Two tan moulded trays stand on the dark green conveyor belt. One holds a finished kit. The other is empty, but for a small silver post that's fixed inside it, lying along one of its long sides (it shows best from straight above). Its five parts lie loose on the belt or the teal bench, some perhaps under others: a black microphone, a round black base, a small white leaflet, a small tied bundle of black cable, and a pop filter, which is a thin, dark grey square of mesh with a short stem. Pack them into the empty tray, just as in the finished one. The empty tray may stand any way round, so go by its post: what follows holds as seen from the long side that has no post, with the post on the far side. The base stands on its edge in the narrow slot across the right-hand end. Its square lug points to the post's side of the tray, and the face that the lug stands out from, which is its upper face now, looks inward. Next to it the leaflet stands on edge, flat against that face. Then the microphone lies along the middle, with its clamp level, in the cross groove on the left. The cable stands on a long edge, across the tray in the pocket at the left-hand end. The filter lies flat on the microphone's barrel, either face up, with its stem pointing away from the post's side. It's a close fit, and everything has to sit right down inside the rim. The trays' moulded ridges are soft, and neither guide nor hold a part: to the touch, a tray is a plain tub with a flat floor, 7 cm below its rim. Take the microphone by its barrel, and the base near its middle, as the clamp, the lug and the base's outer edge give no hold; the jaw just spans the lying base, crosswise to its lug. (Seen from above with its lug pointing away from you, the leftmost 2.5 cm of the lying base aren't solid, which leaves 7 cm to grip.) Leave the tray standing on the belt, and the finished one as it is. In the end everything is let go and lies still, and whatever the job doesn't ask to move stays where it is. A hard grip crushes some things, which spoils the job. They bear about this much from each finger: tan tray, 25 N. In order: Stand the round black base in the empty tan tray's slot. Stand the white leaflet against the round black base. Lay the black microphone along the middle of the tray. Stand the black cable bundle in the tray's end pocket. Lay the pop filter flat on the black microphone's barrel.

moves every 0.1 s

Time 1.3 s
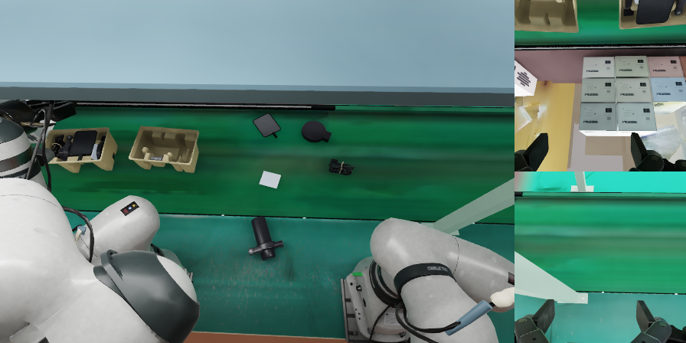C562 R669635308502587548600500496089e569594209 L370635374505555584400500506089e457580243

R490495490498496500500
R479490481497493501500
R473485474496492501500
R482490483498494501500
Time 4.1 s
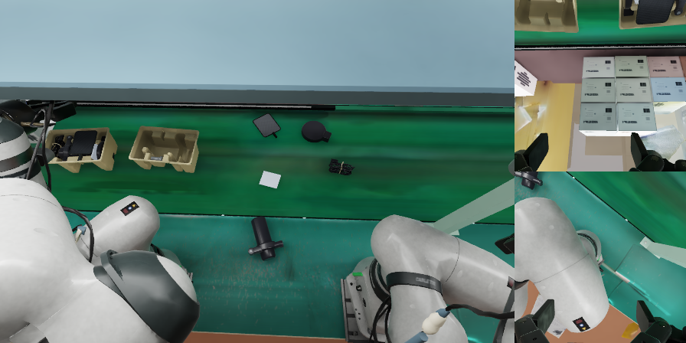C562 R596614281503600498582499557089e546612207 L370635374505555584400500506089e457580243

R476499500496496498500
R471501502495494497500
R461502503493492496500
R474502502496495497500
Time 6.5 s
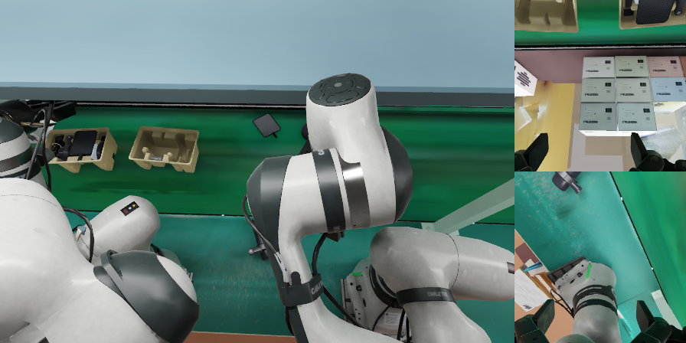C562 R543648299526596489551496586089e553618202 L370635374505555584400500506089e457580243

R490520510502497500500
R490525512503497500500
R488533518503497499500e503498500
R492523513e504494501
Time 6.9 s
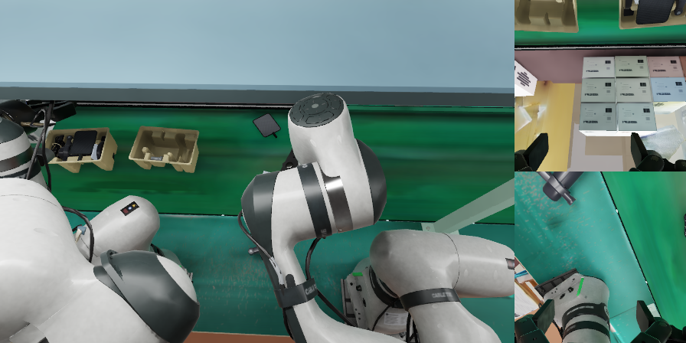C562 R539658305527596493547493588089e557617201 L370635374505555584400500506089e457580243

R492520512502497500500
R492524514503497500500
R491534518505497499500
R494524513503498499500e500496501
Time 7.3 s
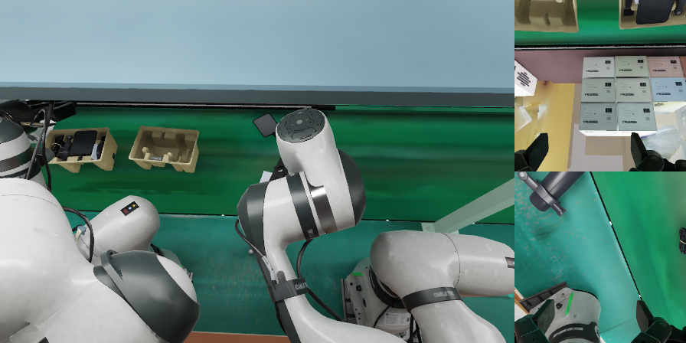C562 R536668310528596499544489589089e557615201 L370635374505555584400500506089e457580243

R494520514503498500500e500493503
R494524516502498501500
R494533521504498500500
R497523514503498500500
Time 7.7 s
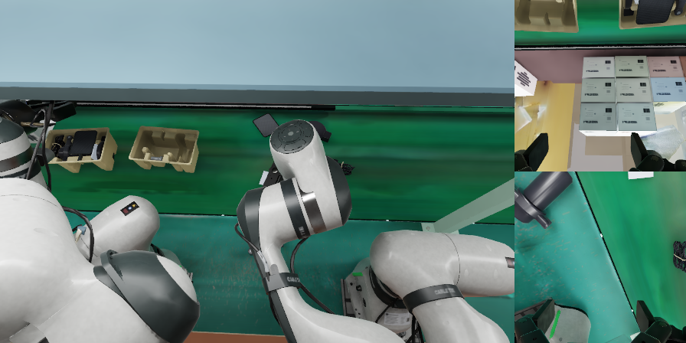C562 R534678317528596504541485590089e555613202 L370635374505555584400500506089e457580243

R496520515503498500500
R496522518503498501500
R496531524504498500500
R498530525503498501500
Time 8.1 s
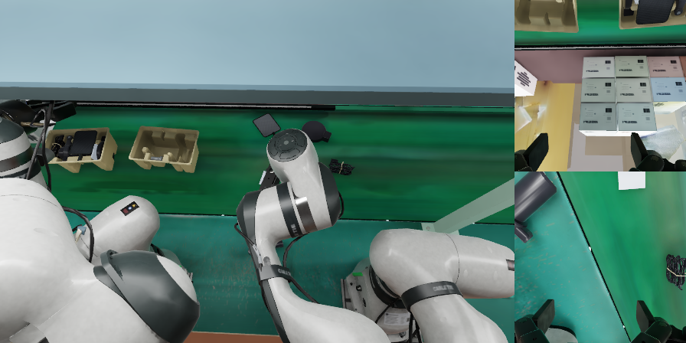C562 R532688325527596509539481590089e550613205 L370635374505555584400500506089e457580243

R497527526503498501500
R499524523503499501500
R499523524503499502500
R499523526503498502500
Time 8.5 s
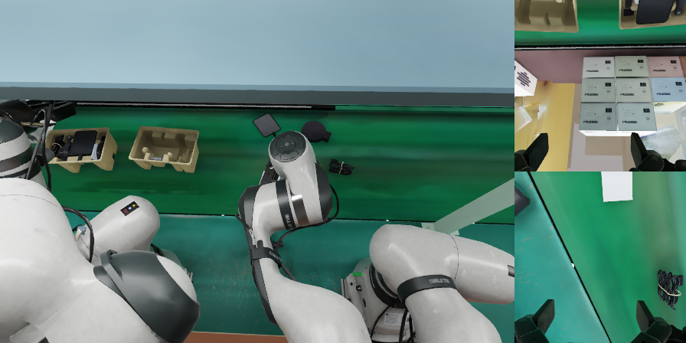C562 R532697335525596514538477590089e541612210 L370635374505555584400500506089e457580243

R500520523503499502500
R501519525502500502500
R501518527502499502500
R502516523502499502500
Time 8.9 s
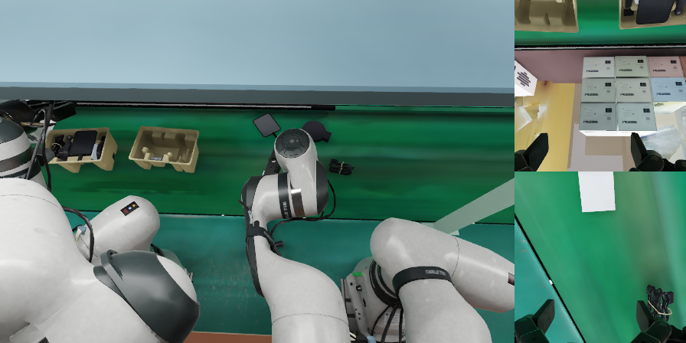C562 R533705345522596518538475589089e531611218 L370635374505555584400500506089e457580243

R502515524502500502500
R501514526502500503500
R502512520
R504511524500500503500
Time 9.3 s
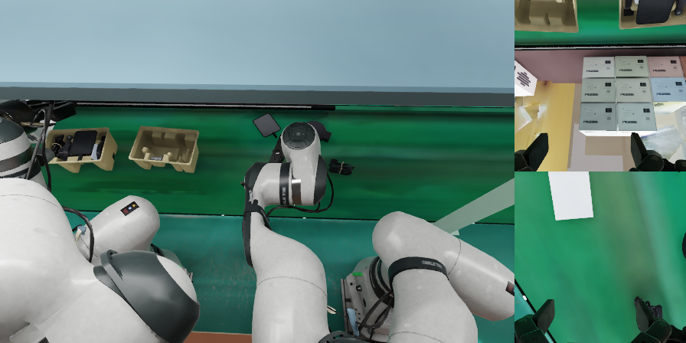C562 R535710354519596519539474588089e522610228 L370635374505555584400500506089e457580243

R502510526500500504500
R505512532501501504500
R507512533500501503500
R506510533499500504500
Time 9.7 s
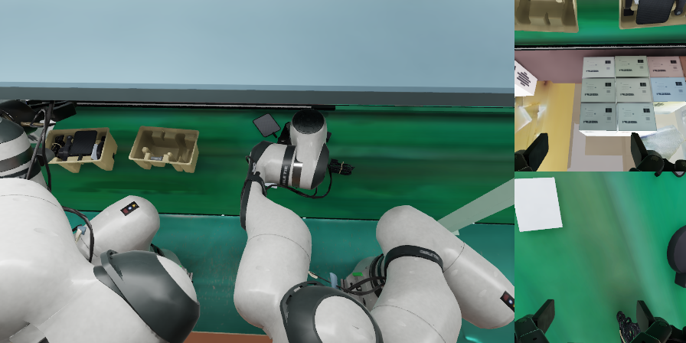C562 R537714366515597520542476588089e513610242 L370635374505555584400500506089e457580243

R506509533499500504500
R507507536499501504500
R504506523
R504505521499500503500
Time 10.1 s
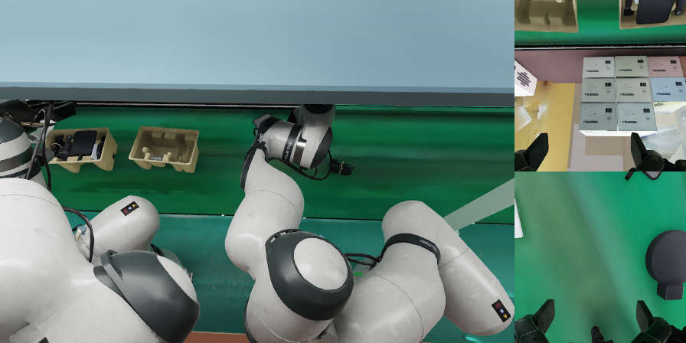C562 R540716379511598518544479587089e507610259 L370635374505555584400500506089e457580243

R504504524499501504500
R507504530498501504500
R510504534496501504500
R508503533496501504500
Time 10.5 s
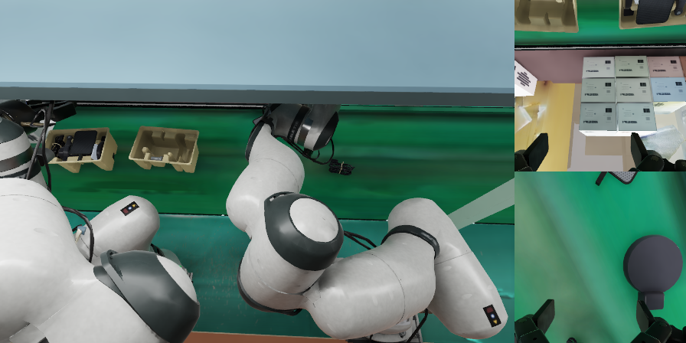C562 R544717391505599515547484587089e506610274 L370635374505555584400500506089e457580243

R504502522497500502500
R505502523496500502500
R506501522496500502500
R505500520497500502500
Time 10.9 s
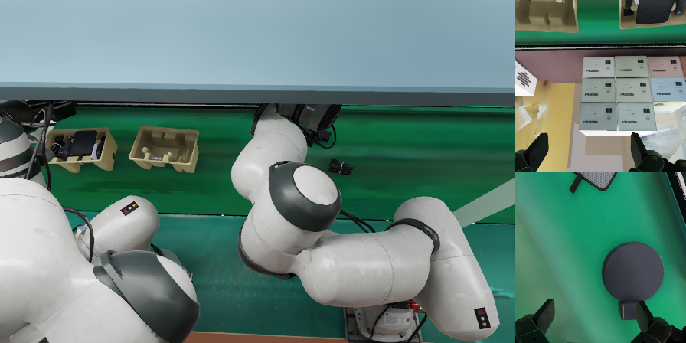C562 R546717400502599510548490587089e506610287 L370635374505555584400500506089e457580243

R507501517496500501500
R502501512496500500500
R502500514496500500500
R504501512
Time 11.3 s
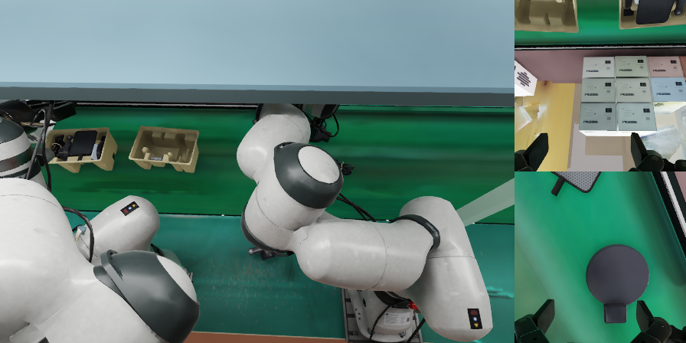C562 R548717406501600506548495587089e508611295 L370635374505555584400500506089e457580243

R503501509498500501500
R501501506498499500500
R501501506497499500500
R503501508497500500500
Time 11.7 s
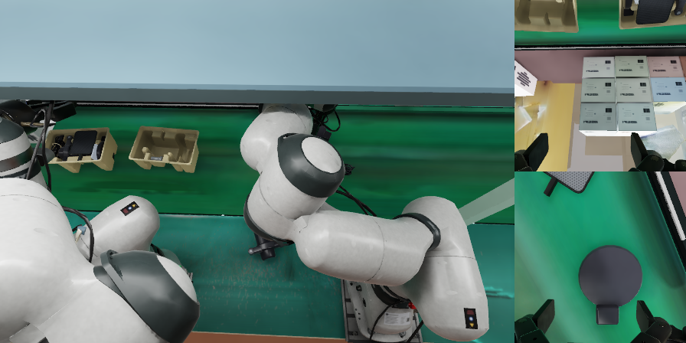C562 R549717409500600503548497588089e509612300 L370635374505555584400500506089e457580243

R502501508497500500500
R502501507
R500501504498500500500
hold
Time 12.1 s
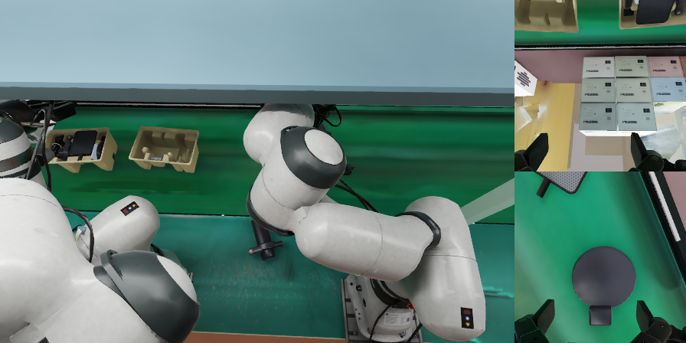C562 R550717411500600500548500588089e510612304 L370635374505555584400500506089e457580243

hold
hold
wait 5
L501501500500501501500e498500498
L505503500500505503500e491499493
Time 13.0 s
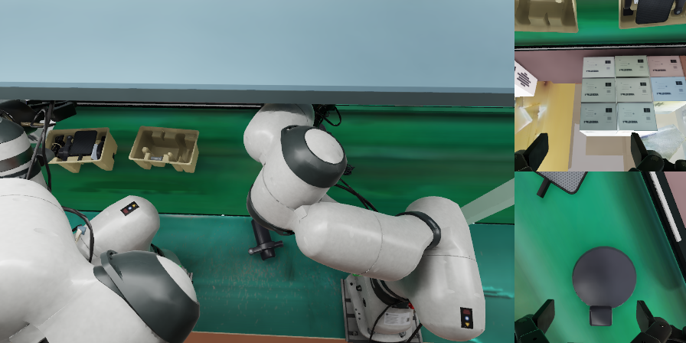C562 R550717411500600500548500588089e510612304 L370635374506555583400499508089e455580242

L511506500499511505500e479497485
L516510499499517507500e467495479
L519515499499521509500e457494477
L521520499499524510500e449494478
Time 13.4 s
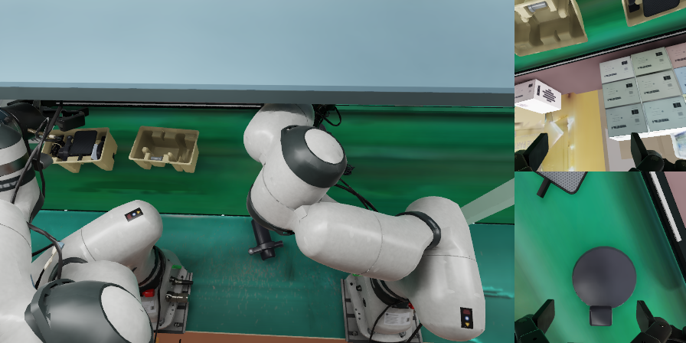C562 R550717411500600500548500588089e510612304 L378640374520558579407487533089e443579235

L524525498499527512500e442495480
L525531497500530513500e436496484
L526535496501532513500e434497490
L527541495501533512500e433498498
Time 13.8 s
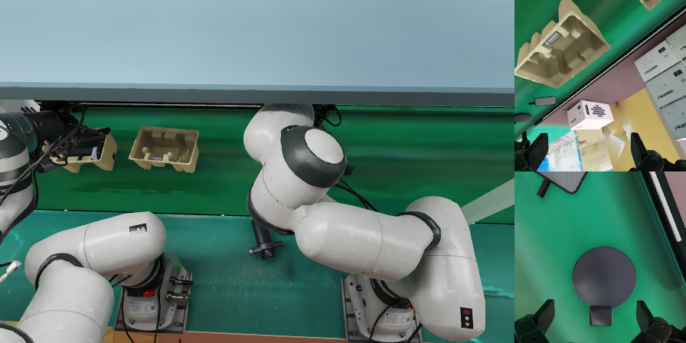C562 R550717411500600500548500588089e510613304 L390654372542564565435471570089e419578230

L527543493501532512500e435500504
L526543492502532511500e439502509
L524542490503530510500e445503512
L522541488503528508500e452503516
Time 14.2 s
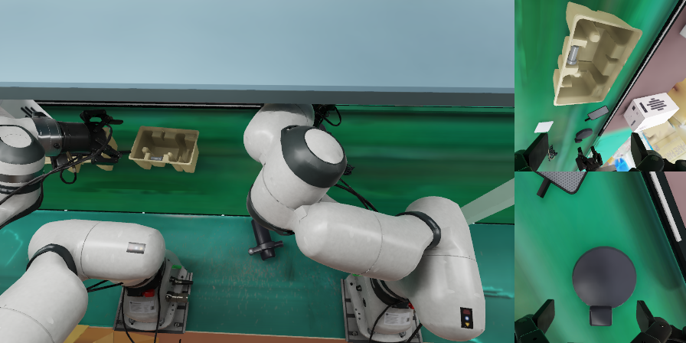C562 R550717411500600500548500588089e510613304 L402671368557570544478461590089e395578233

L518537488503525507500e461503517
L515531489502520506500e469502516
L510522492502515504500e478502512
L505513495501509503500e488501507
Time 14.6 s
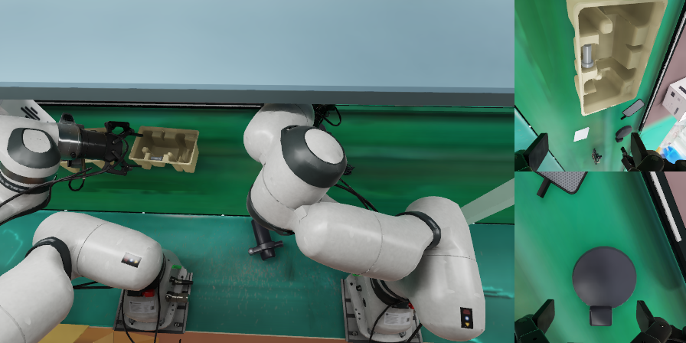C562 R550717411500600500548500588089e510613304 L408682364561573530506458590089e384579239

L500505497500503501500e496500503
L498501499
hold
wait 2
L503498500502503501500e497502499
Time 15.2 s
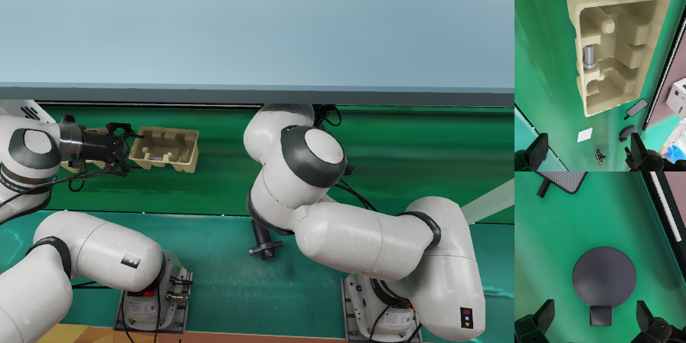C562 R550717411500600500548500588089e510613304 L408683363561573529508457590089e381580239

L510493503505510502500e486510498
L521487506510519502500e470521497
L530483508514527502500e453534501
L535484507517532502500e443543508
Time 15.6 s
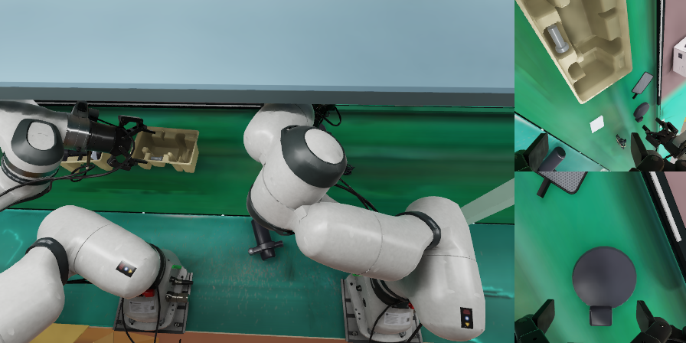C562 R550717411500600500548500588089e510613304 L418678365566572521537444574089e370589240

L538488505518535502500e438552517
L540495503519537502500e437558530
L540502503518536501500e442561542
L541508502517533500500e451561549
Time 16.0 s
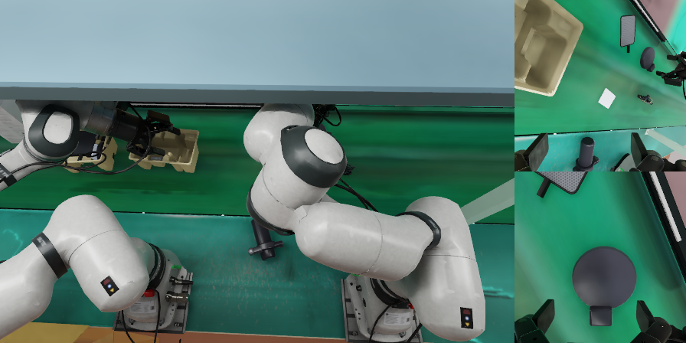C562 R550717411500600500548500588089e510613304 L435676366571571504567431527089e347610252

L538514501515530500500e462557551
L535516499512524500500e474550547
L527514499508518499500e484539539
L516509499505511499500e492524523
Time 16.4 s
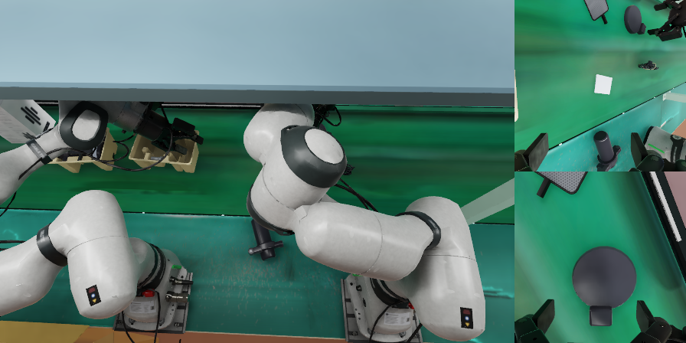C562 R550717411500600500548500588089e510613304 L449682365570570491570429493089e337628270

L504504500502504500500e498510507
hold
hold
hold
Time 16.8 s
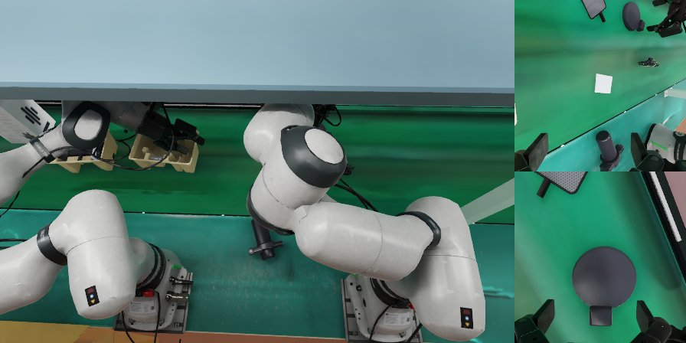C562 R550717411500600500548500588089e510613304 L449682365570571491570429491089e336630271

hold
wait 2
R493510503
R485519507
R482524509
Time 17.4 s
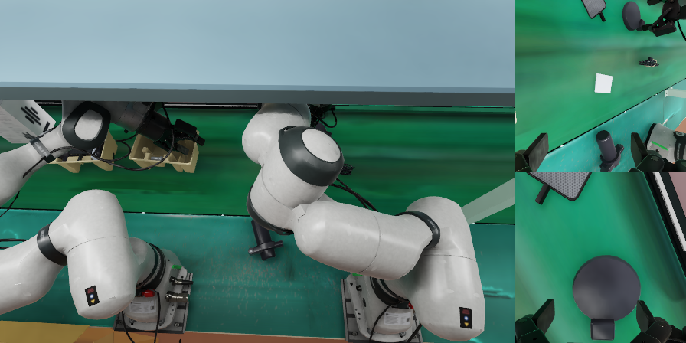C562 R546722412500600499548501588089e510615305 L449682365570571491570429491089e336629271

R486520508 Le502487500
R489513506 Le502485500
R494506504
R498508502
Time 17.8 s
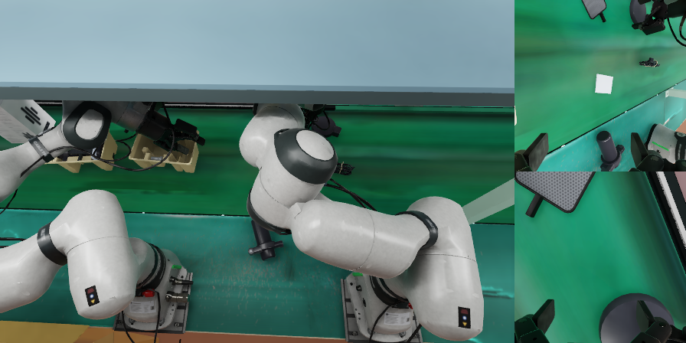C562 R542727414500600499548501588089e509619307 L449682365570571491570430491089e337626271

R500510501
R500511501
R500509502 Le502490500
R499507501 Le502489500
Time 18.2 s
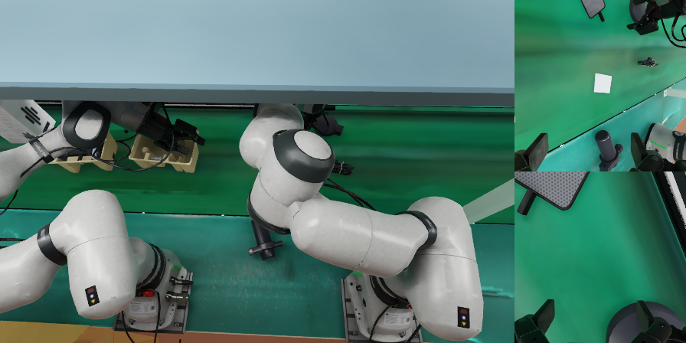C562 R542731414500600499548501588089e509621308 L449682365570570491570429491089e337626271

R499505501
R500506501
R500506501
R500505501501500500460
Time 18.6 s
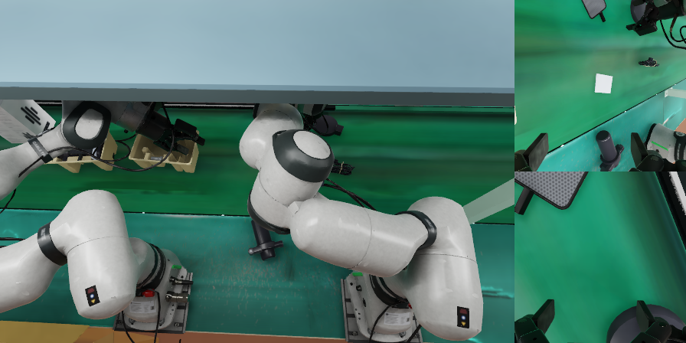C562 R542732414501600499548500588088e509621308 L449682365570571491570429491089e337624271

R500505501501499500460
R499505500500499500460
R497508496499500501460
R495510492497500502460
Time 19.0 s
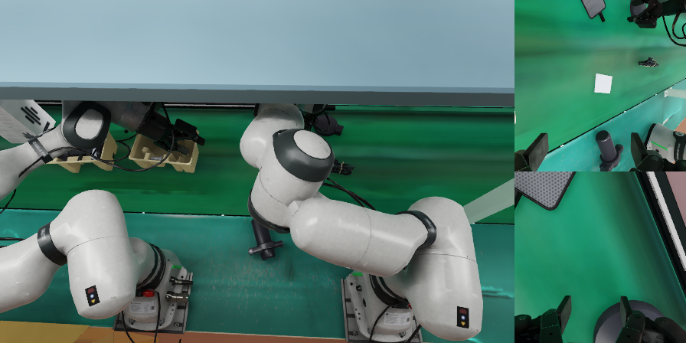C562 R544730418502600503548496588053e509621309 L449682365570571491570429491089e337624271

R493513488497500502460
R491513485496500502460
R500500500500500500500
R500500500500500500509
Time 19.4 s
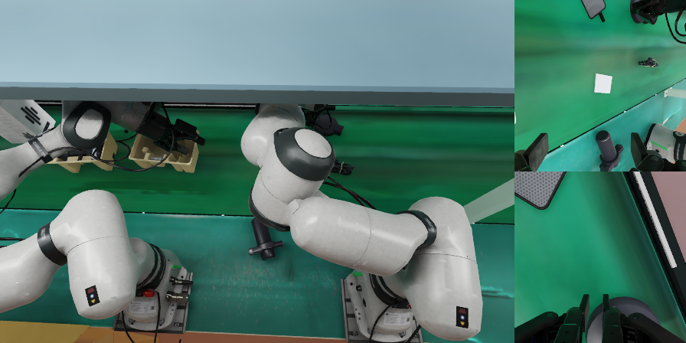C562 R546729420503600504548495588016e510621309 L449682365570571491570429491089e337624271

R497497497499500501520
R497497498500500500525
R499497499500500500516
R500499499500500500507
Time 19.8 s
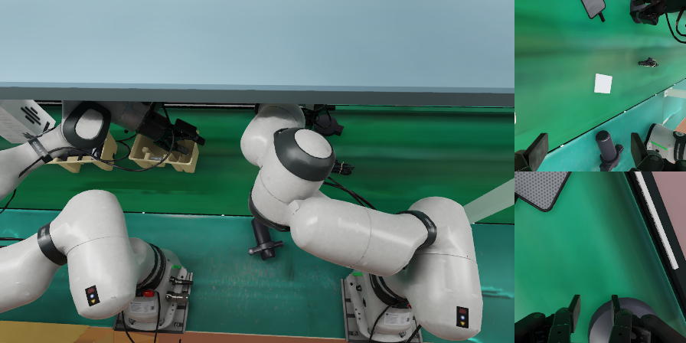C562 R545728419502600504548496588038e510621309 L449682365570571491570429491089e337624271

hold
hold
hold
R501492499504502499540
R502484499508504498540
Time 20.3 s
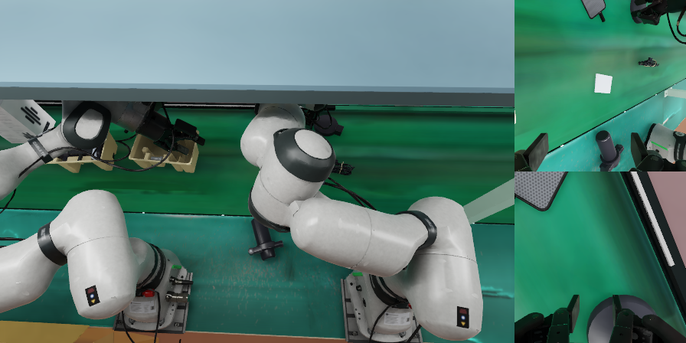C562 R546726420504600507550492587045e509621307 L449682365570571491570429491089e337624271

R503484498513507496540
R504491497515508496539
R508498498517508496530
R508499498518508497521
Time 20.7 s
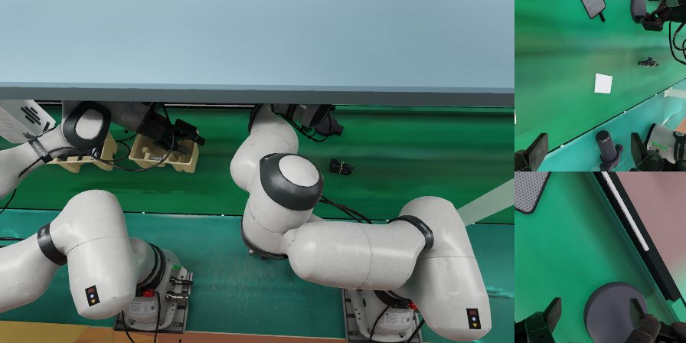C562 R548722419511596528558472576082e504623295 L449682365570571491570429491089e337624271

R508498499518508498512
R507499499518507498500
R511500500518505500500
R513500500518503502500
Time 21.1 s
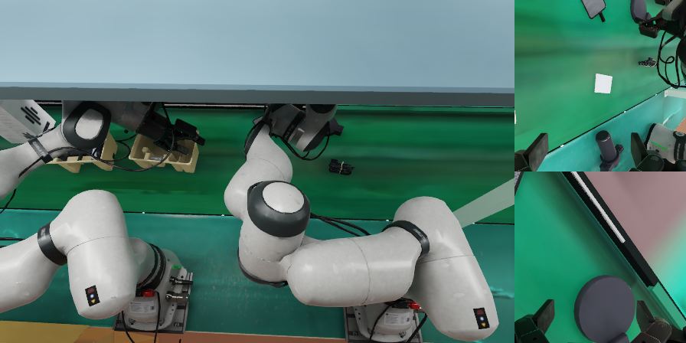C562 R552722419515585550564453561089e501628285 L449682365570571491570429491089e337624271

R514499500509495504500
R512498501501489505500
R511495503493486506500
R511494503490486505500
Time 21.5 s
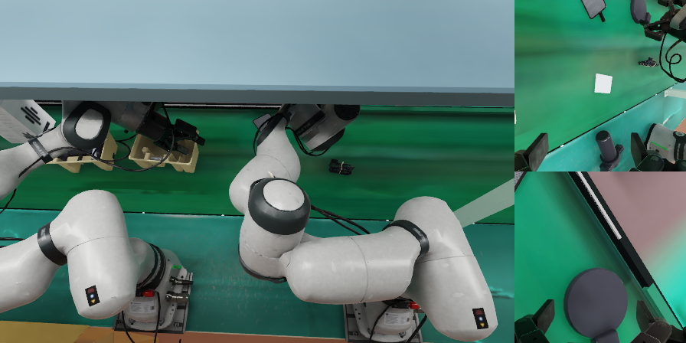C562 R557721419502587550557458570089e502628288 L449682365570571491570429491089e337624271

R506495501487487505500
R505495501486488504500
R505495501484489503500
R506495502483491502500
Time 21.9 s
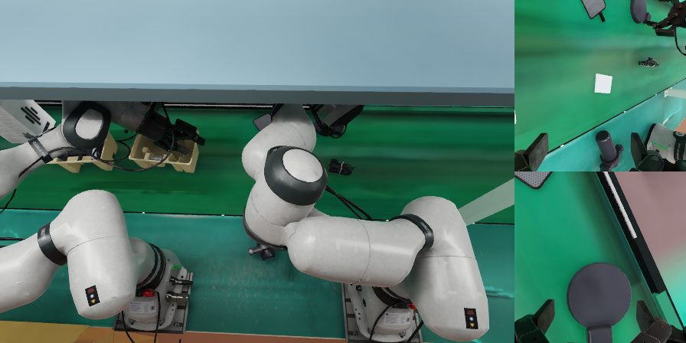C562 R559720418490595529546478586089e506621301 L449682365570571491570429491089e337624271

R506495502482494499500
R506495501482497496500
R503495500483502493500
R503496499485506490500
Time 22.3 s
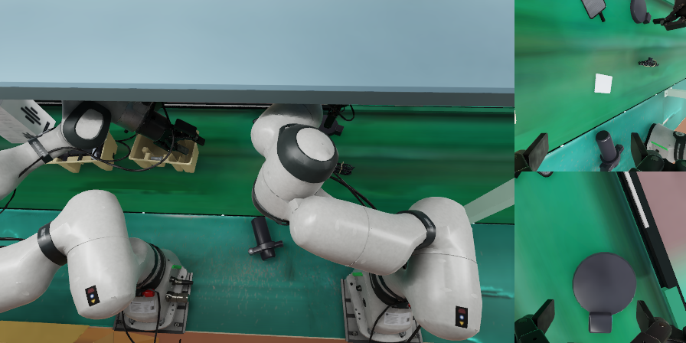C562 R562717418496600505544497590089e511620311 L449682365570571491570429491089e337624271

R502498500492504493500
R500500501498501498500
hold
hold
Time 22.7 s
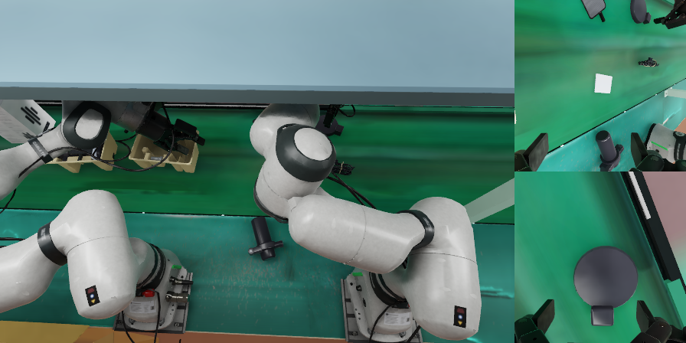C562 R562717418500600500546500589089e511622312 L449682365570571491570429491089e337624271

R499500502
hold
hold
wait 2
R493509503
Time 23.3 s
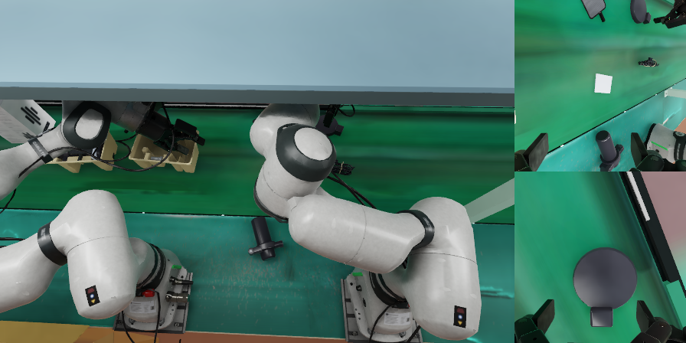C562 R562718418500600500546500589089e511623313 L449682365570571491570429491089e337624271

R486519506
R483524508
R487520508
R490513506
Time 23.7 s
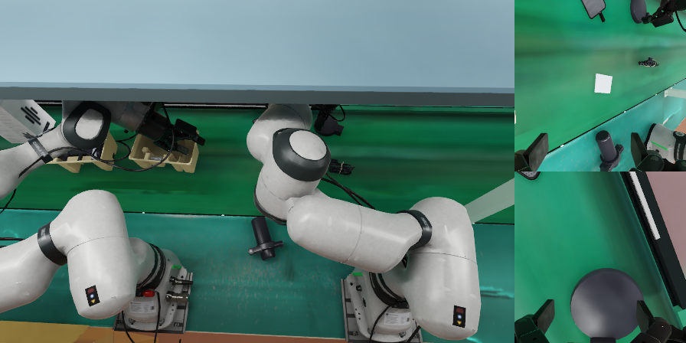C562 R556726421500600500546500589089e510627313 L449682365570571491570429491089e337624271

R495511503
R498511501
R500510501
R500508501
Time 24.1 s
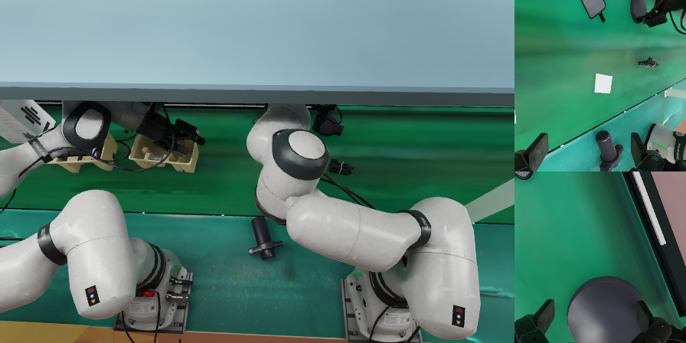C562 R555730421500600500546500589089e511629314 L449682365570571491570429491089e337624271

R500507501
R500506501
R499505501
R500505500
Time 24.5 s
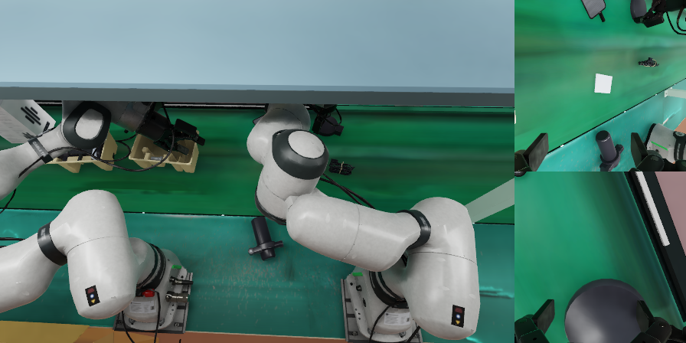C562 R555732421500600500546500589089e511630315 L449682365570571491570429491089e337624271

R500504500500500500460
R500503501500500500460
R499501501500500500460
R500500501500500500460
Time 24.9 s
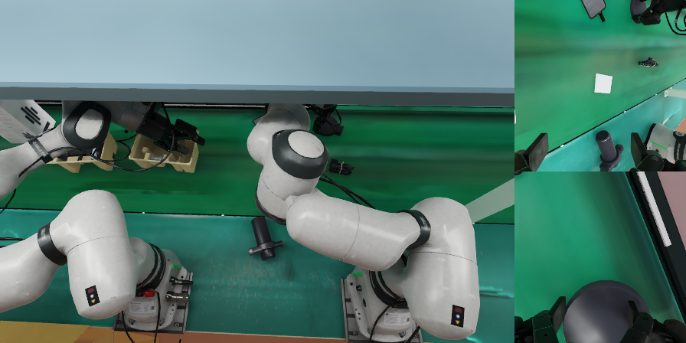C562 R555733421500600500546500589069e511631315 L449682365570571491570429491089e337624271

R500500500500500500460
R500500500500500500460
R492489495498502500460
R483477490497505500490
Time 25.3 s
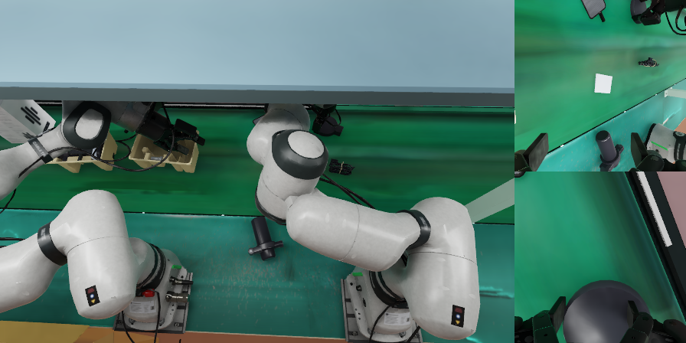C562 R553732420500600499548501588069e510630314 L449682365570571491570429491089e337624271

R477467486497506500490
R486478490499503500490
R488487488498504500490
R482489486496507500490
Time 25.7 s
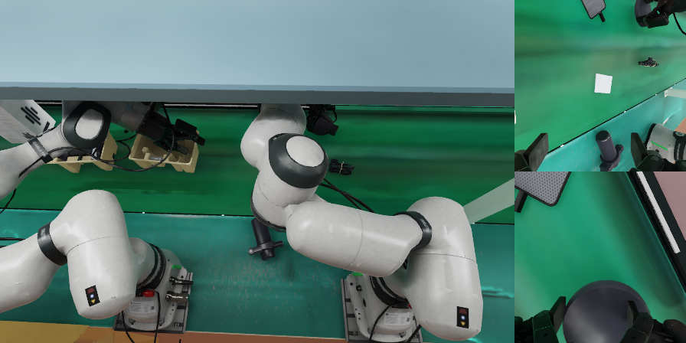C562 R546724416499600496554504584069e508625309 L449682365570571491570429491089e337624271

R473481484496508500490
R470479482497508500490
R475483482496508500490
R479487484496507500490
